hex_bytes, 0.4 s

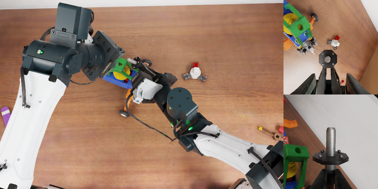R -1 682 340, -53 11 84, 62 -63 47, 11. L -70 601 334, 46 78 43, 61 -63 48, 35. Camera 904, -1 93 36, 100 1 0

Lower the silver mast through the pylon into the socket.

7F17F680180A7F9807FFF800800800800800800A22
